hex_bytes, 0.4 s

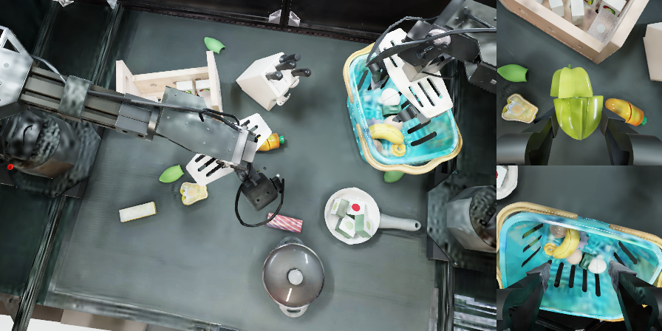R 256 540 256, 11 99 3, -40 1 91, 62. L -51 601 188, -12 96 26, 79 -6 61, 44. Camera 720, 0 97 24, 100 0 0

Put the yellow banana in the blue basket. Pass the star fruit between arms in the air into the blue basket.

C63A1F6397808BB25900368EAFC60650C993FFFFFF
